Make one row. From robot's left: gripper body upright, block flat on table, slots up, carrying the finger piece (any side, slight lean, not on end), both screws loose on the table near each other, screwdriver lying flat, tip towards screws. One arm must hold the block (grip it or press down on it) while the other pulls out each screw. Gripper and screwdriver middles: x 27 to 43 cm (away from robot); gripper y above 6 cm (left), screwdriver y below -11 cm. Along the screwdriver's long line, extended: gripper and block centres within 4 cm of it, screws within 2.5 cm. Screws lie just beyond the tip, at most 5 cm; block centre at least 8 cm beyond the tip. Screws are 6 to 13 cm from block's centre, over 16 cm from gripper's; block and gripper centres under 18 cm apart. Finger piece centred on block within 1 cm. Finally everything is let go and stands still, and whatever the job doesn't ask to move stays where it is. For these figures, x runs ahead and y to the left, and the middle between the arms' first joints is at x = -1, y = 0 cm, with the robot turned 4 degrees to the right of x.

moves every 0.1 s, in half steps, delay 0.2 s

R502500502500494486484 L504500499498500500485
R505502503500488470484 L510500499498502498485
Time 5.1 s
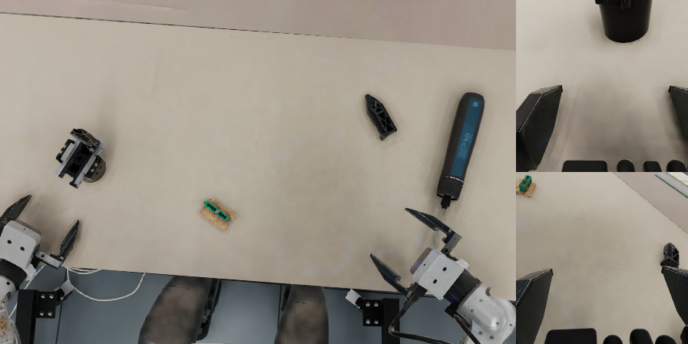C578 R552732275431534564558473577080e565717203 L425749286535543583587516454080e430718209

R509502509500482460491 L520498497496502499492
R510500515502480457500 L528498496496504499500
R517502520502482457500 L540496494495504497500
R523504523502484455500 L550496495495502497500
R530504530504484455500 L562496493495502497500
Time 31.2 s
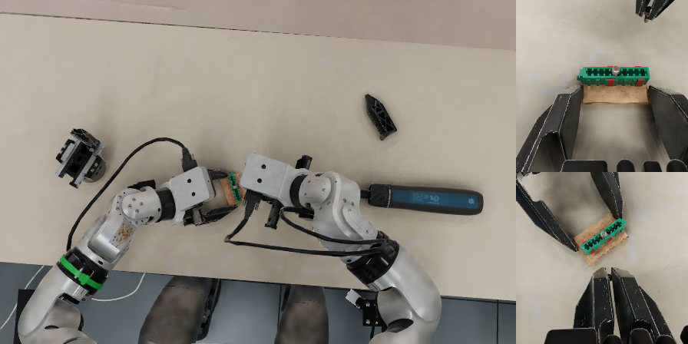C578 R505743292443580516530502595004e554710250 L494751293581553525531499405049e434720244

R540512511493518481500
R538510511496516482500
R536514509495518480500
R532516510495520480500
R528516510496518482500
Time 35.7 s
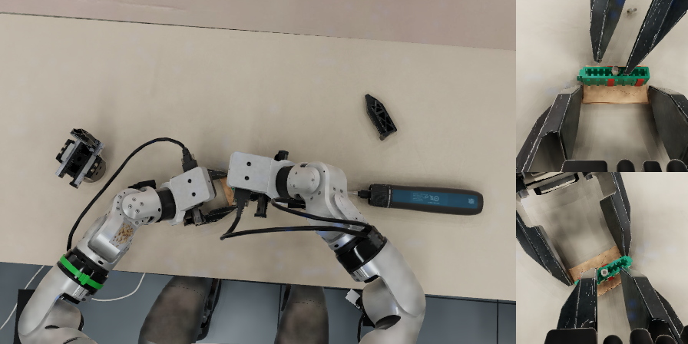C578 R495746295431572510514500599017e550713251 L495751293581553525531499405049e434720244

R495498497500498502493
R495498497500498502493
R495498497
R495498497
R497498496
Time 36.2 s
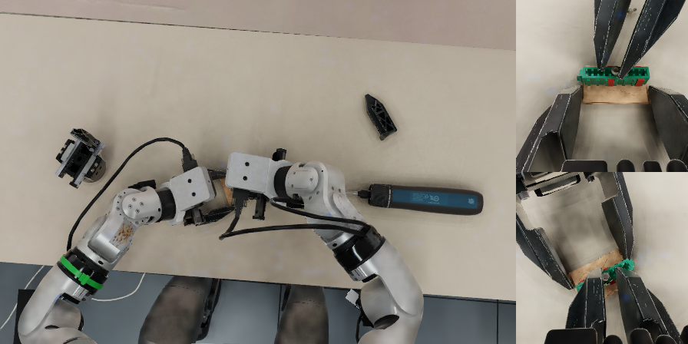C578 R495747295431571509513500599010e549713251 L495751293581553525531499405049e434720244

hold
R498504498
R498508498
R500508500
R500504500
R500504500
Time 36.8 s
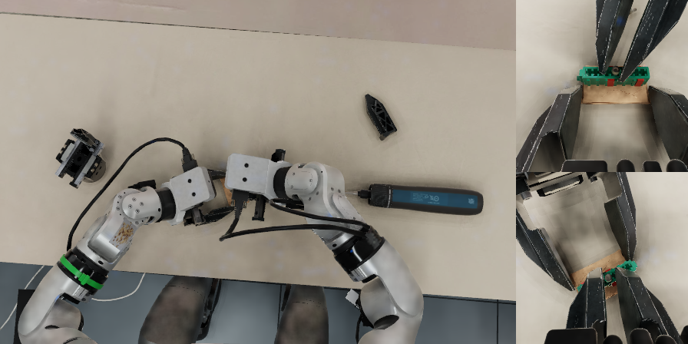C578 R494747294430571509512500599009e549713251 L495751293581553525531499405049e434720244

R500504500
R500504500
R500504498
R500504500
hold
R502504500
R502504500
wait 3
R502504500498502500495
R502504500498502500495
R502504498498502500495
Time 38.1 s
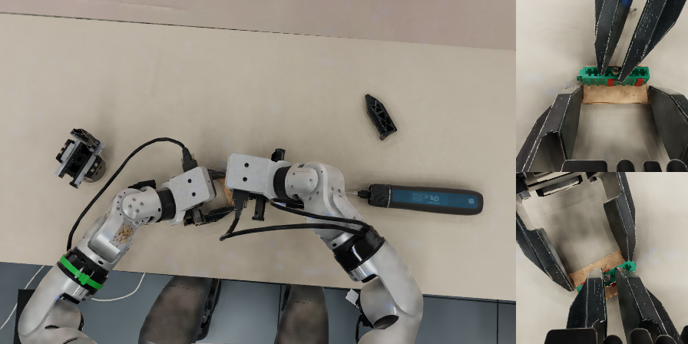C578 R494747294430571509512500599008e549713251 L495751293581553525531499405049e434720244

R502504500
R502504500
R504504499
R504502499498502500505
R502498500
R504494499
R504490499
R502484500
R502480500
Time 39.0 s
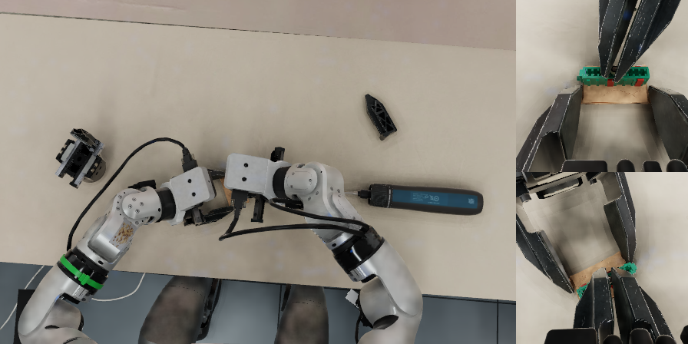C578 R494747294430571509513500599004e549713251 L495751293581553525531499405049e434720244

R502474502
R501468504
R501472506
R501480504
R501484504
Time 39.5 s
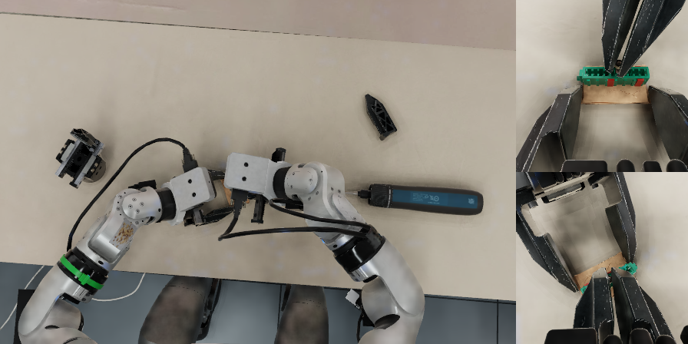C578 R494745294430571508514502599004e550713252 L495751293581553525530499405049e434720244

R499484504
R501486506
R499486506
R499488504
R498492502
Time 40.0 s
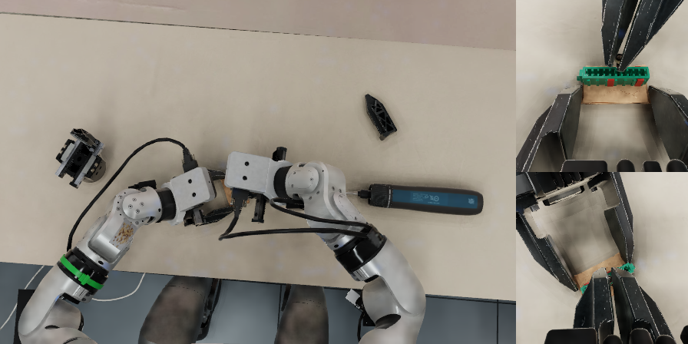C578 R495744294430571508514502599004e550712252 L495751293581553525530499405049e434720244

hold
hold
hold
hold
hold
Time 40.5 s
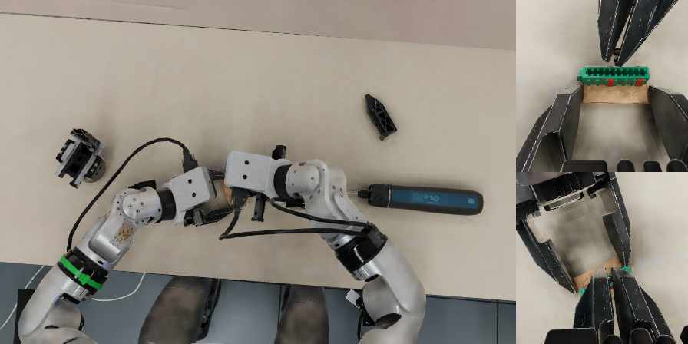C578 R494743294430571509513501599004e550712252 L495751293581553525530499405049e434720244

R510502499497508492500
R518502499494516485500
R538504497493524477500
R553508492493526477500
R565510489490526475500
R561508489491526477500
R541508492492518485500
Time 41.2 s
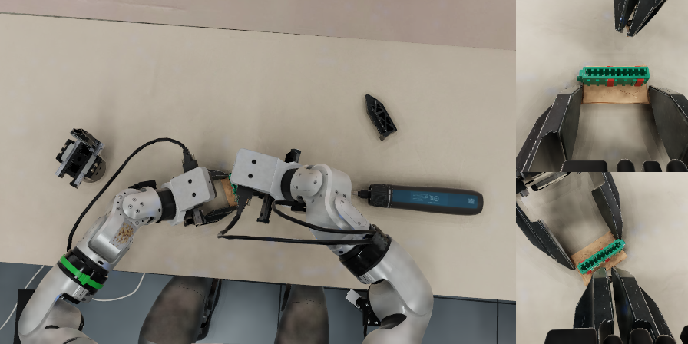C578 R501743294440579514526502597004e552710252 L495751293581553525530499405049e434720244

R536506495494518485500
R536506497494520485500
R532506498496518484500
R528512498496518484500
R526514498496520482500
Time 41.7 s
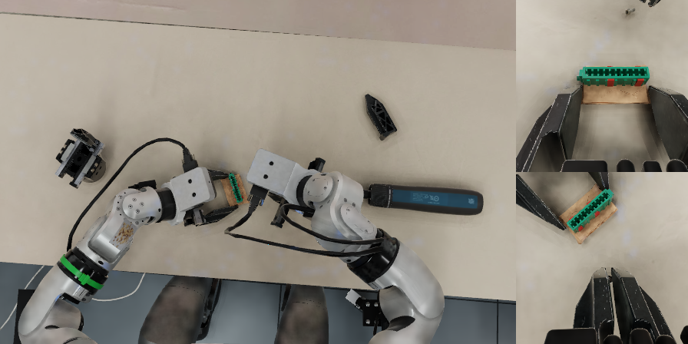C578 R510744292452586517539503592004e555708251 L495751293581553525530499405049e434720244

R522514499496518484500
R516516500496516484500
R512520502498516484500
R510520503496514484500
R513522504498510488500
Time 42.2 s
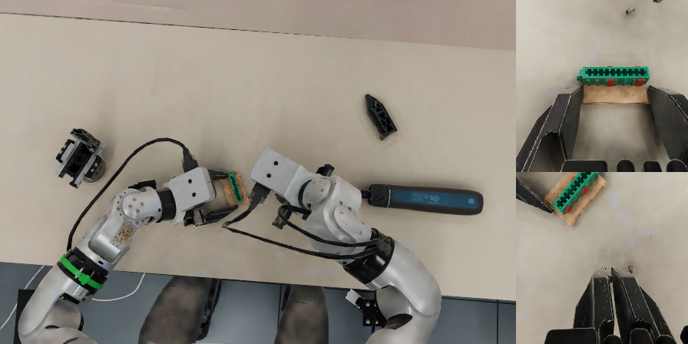C578 R513745291462590518549503587004e553708252 L495751293581553525530499405049e434720244

R513522504499506492500
R508518503501504494500
R506514501
R506510501
R508510501
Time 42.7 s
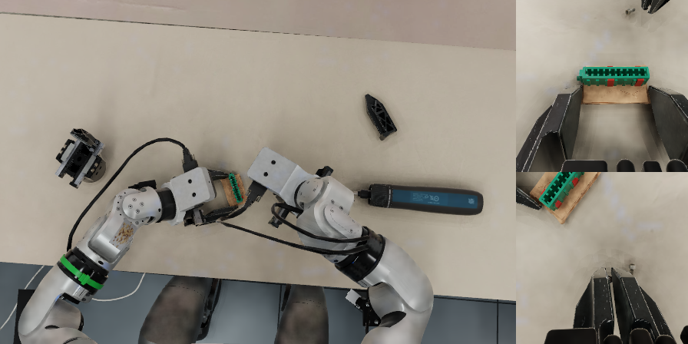C578 R513748291466592519553502585004e551709253 L495751293581553525530499405049e434720244

R508508499
R508508499
R506506499
R502504500
hold
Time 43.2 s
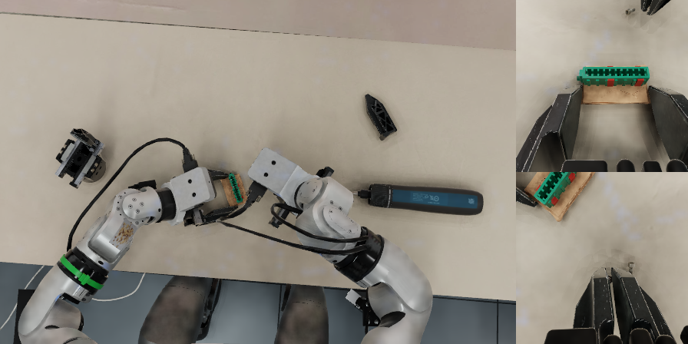C578 R514749291468593519554501584004e551709253 L495751293581553525530499405049e434720244

hold
hold
hold
R500500500500500500514 L500498500500500500514
R500500500500500500514 L500496500500500500514
R500500500500500500509 L500494500500500500512
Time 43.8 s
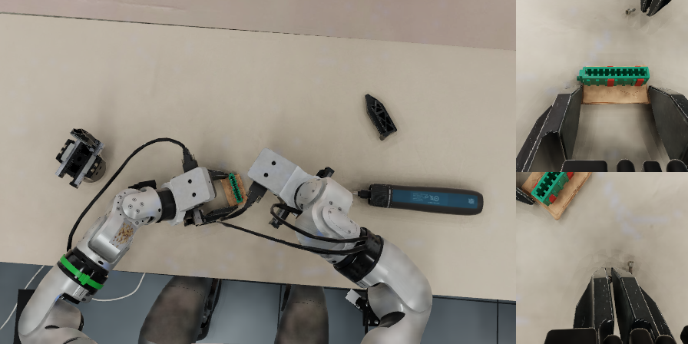C578 R514749291468593519554501584006e551710253 L495751293581553525530499405050e434720244

L498492502
R500488500 L490486499
R500476500 L485478496
R512466510503504504530 L468460488503498495500
R523462519507510507530 L459442484505498493500
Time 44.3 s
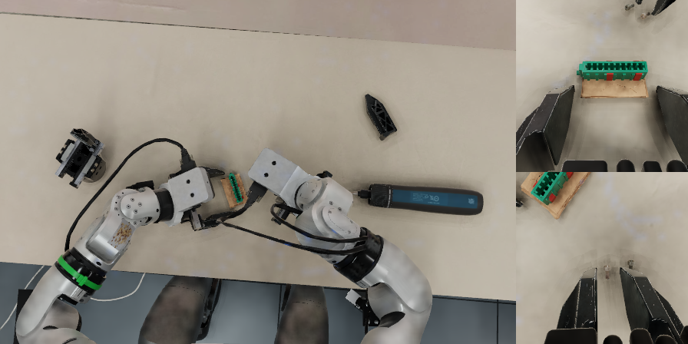C578 R514749291469593519554501584017e551709253 L493751292580555525531498405062e433720243

R518472516505510507518 L475446491509498491500
R521480521505508509500 L474450486509498491518
R532490526503508508500 L462458473509494489518
R541492535505510509500 L449456465511492490510
R543494534505510509500 L451452467514492488500
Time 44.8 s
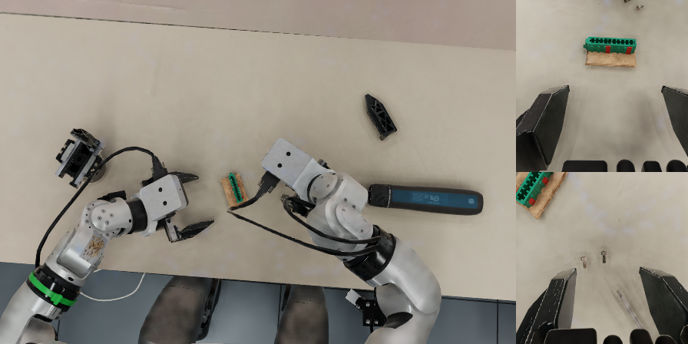C578 R520744295469592525559498580046e554707253 L483746288578556528536497407074e427715236

R546494538507510509500 L449454467516492488500
R550492539507510509500 L445458465517492490500
R532494528505506507500 L468464484515496492500
R532494526505508507500 L464466489515498492500
R534494529505508507500 L453472482513496492500
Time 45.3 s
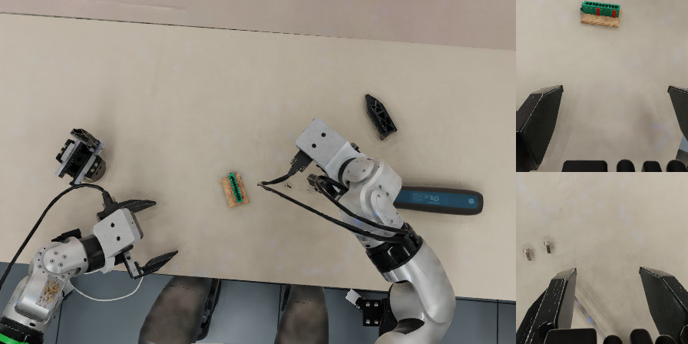C578 R530744303467589531566498575046e558706251 L469743277577552536544496410079e421708219

R545494536505512507500 L431476471511490492500
R545492534507512507500 L425478486513490492500
R541488535509512507500 L421480501515490492500
R539486535511510507500 L418486507513490492500
R537488533511512507500 L418492520511488492500
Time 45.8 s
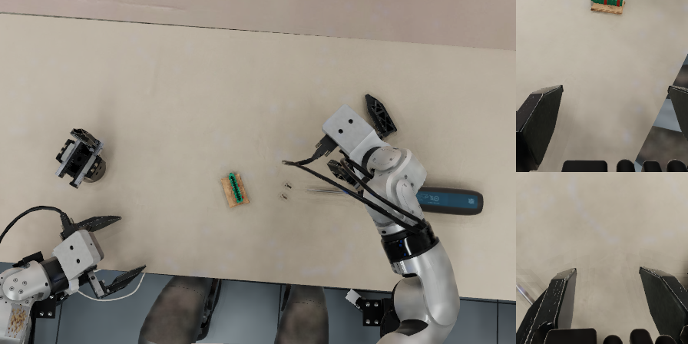C578 R538744308466587536571499570046e559705250 L456740272577548543549498413079e422705209

R535486533511512509500 L420498534509486493500
R528484528511512507500 L436500533507488495500
R526486529511514507500 L440504533507486495500
R524486529511514509500 L446504534507486495500
R517488522509510507500 L460500528507488495500
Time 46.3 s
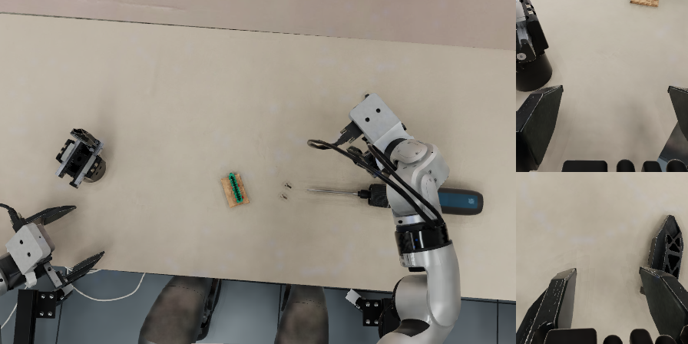C578 R545744313466584543577499563046e559704251 L441741277575543551557499418079e422708212

R517486520511510509500 L465502521505488493500
R513484520511510509500 L469500521507488493500
R510488517509510509500 L475498520507490495500
R508490513507510509500 L478498515505490495500
R506490513509510509500 L480498515507490495500
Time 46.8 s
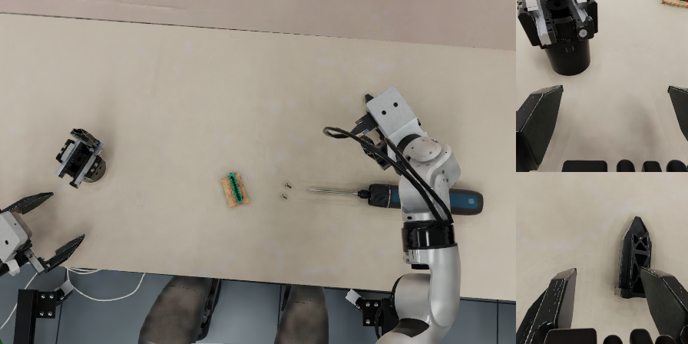C578 R550744317468580551583498556046e559705251 L432742283571539559564499423079e423711218

R506490513509510509500 L482496515507488495500
R504492512509510509500 L484496512507488495500
R504490512509510509500 L486494512508488497500
R503490510507510509500 L484492514510488497500
R504488512510512511500 L484490516511486494500
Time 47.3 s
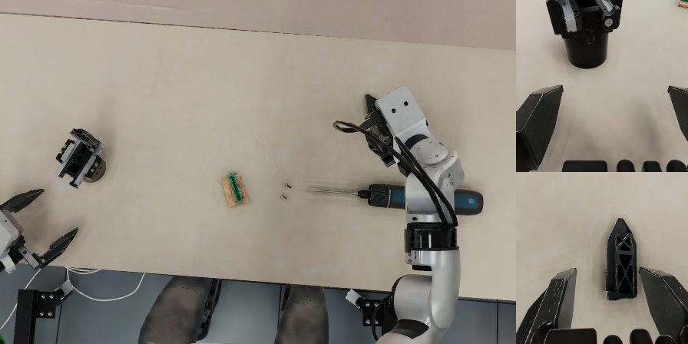C578 R553744319470577557587498549046e558706250 L429744285568536564570497428079e423713220

R504488512512514510500 L484490516511484494500
R501490510509510509500 L490490512510488497500
R495486509507504505500 L493490507508494499500
R495488505 L499490504506498499500
R495490505 L499490504
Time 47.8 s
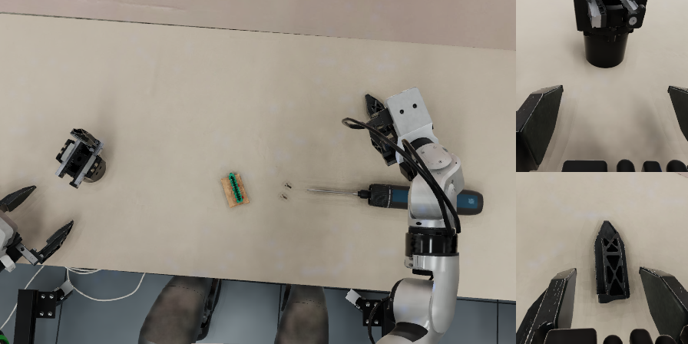C578 R554744320472573563591500541046e558708249 L426744287562532571576497435079e424714220

R493490505 L499490504
R494490503 L499490504
R494490503 L499490504
R499492504 L500494502
R502496502
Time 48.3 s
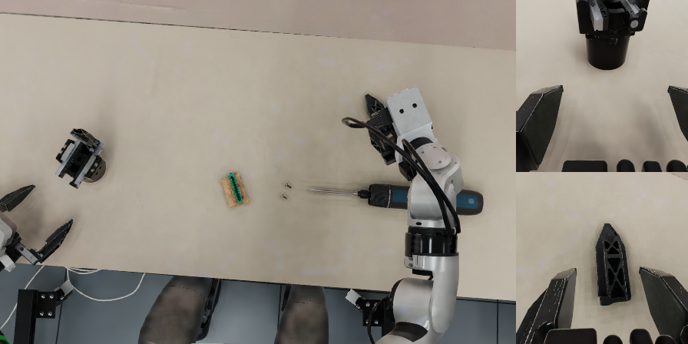C578 R554743321471572563591501541046e558708249 L426744287562531572576497435079e424714220

hold
hold
hold
R500500502 L505504507
R500502502500498500500 L510506515
R505510503 L525514533
